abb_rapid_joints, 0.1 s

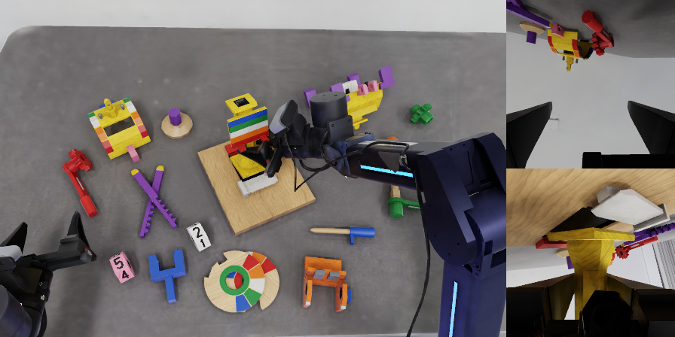R joints 20 123 71 15 -49 -17, 431 -1 73, 22 89 -40, -92 33 21, 33. L joints -2 0 0 -10 -8 -13, 238 313 122, 97 10 -22, -14 97 -19, 87. Camera 8 -2 700, 51 -2 -86, 0 -100 2
T_ROB_R: MoveAbsJ [20.2,122.6,71.4,15.1,-48.6,-17.1], vmax, fine, tool0;
T_ROB_R: g_MoveTo 32.9;
T_ROB_L: MoveAbsJ [-2.0,0.0,0.0,-10.3,-7.6,-13.1], vmax, fine, tool0;
T_ROB_L: g_MoveTo 87.0;

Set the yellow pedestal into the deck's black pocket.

T_ROB_R: MoveAbsJ [20.6,123.4,67.6,25.2,-46.8,-17.6], vmax, fine, tool0;
T_ROB_R: g_MoveTo 0.0;
